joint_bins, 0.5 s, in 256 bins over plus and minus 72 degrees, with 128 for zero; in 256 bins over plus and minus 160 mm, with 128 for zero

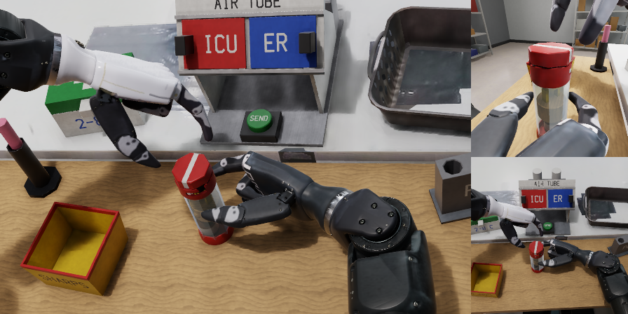R joints -34 2 -1 36 -11 -5 50, 438 73 53, -38 92 -10, 93 38 -1, 41, tips 8 88 167, 8 148 177, -5 102 119, -25 104 120, -43 106 119. L joints -60 37 -43 15 8 -15 -53, 451 87 129, -32 -26 -91, 65 -76 -1, 56, tips -18 80 166, -18 155 177, -2 100 118, 18 103 120, 36 106 119. Camera 18 -210 693, 58 31 -76, 22 -95 -22

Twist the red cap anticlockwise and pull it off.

128 128 128 128 128 128 128 0 128 128 128 128 128 128 128 128 128 128 128 128 128 128 128 128 128 128 128 128 128 128 165 128 128 128 128 128 128 128 128 128 128 128 128 128 128 128
